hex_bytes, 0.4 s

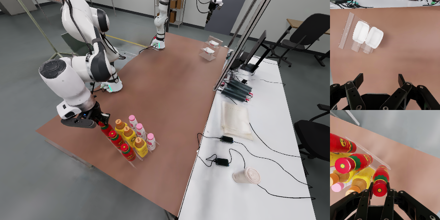R -311 560 300, 0 100 0, -100 0 6, 36. L 515 418 1574, 1 100 6, -43 6 -90, 86. Camera 875, 5 81 59, 100 -6 0

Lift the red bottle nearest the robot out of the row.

7FE8037FE7F880480CFFF800800800800800800000
